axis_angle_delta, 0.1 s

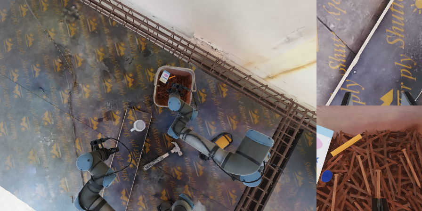R 764 -208 79, 33 -35 -88, -73 -68 -1, 4. L 618 379 212, -7 -14 -99, -23 -96 15, 60. Camera 637 19 1281, 7 -4 -100, -51 -86 0

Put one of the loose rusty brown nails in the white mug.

right position: 0.0 7.2 7.5; rotation: 0.83 0.30 0.46 7.2; gripper: 0.0
left position: 0.0 0.0 0.0
